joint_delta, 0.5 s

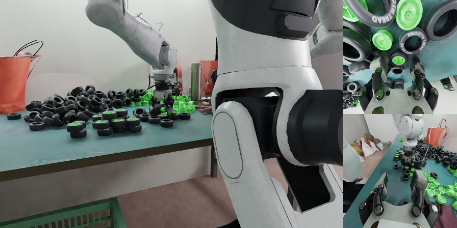R joints -63 -38 39 -78 -87 -56 -55, 326 -121 180, 0 100 0, 100 0 0, 63. L joints 21 -66 9 -79 21 6 -64, 372 113 21, 0 0 -100, -82 -57 0, 59. Camera -503 471 248, 89 -40 -23, -41 -91 0

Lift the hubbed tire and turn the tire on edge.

R500500500500500500500499 L504498501503502501502476
